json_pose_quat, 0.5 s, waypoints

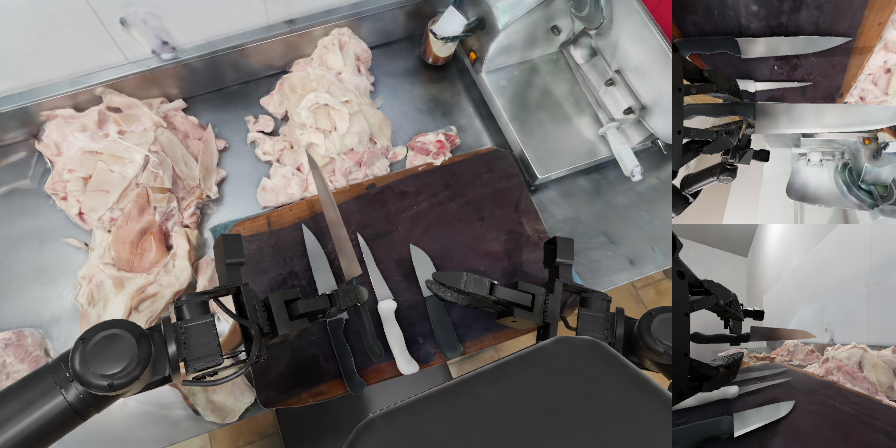R 240 -125 160, 56 83 -1, -1 -1 -100, 52. L 251 -9 156, 0 -85 -52, 0 -52 85, 28. Camera 169 56 807, 31 -10 -95, -31 -95 0
{"right": {"position": [0.240, -0.125, 0.160], "rotation": [0.672, -0.679, 0.212, -0.205], "gripper": 0.052}, "left": {"position": [0.251, -0.009, 0.156], "rotation": [0.490, 0.872, -0.002, 0.001], "gripper": 0.028}}

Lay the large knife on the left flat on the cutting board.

{"right": {"position": [0.239, -0.125, 0.160], "rotation": [0.672, -0.679, 0.213, -0.204]}, "left": {"position": [0.225, 0.082, 0.124], "rotation": [0.215, 0.977, -0.004, 0.003], "gripper": 0.000}}
